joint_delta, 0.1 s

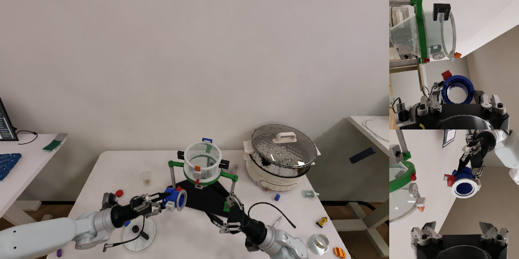R joints -62 49 -4 93 -115 -37 54, 383 -46 323, 31 80 52, -95 31 9, 85. L joints 5 -33 78 -87 -128 19 71, 403 77 292, 19 -94 29, -16 26 95, 59. Camera 100 -9 833, 76 2 -65, 2 -100 -1

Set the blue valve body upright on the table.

R475530551500477532519501 L512482495489471501501459
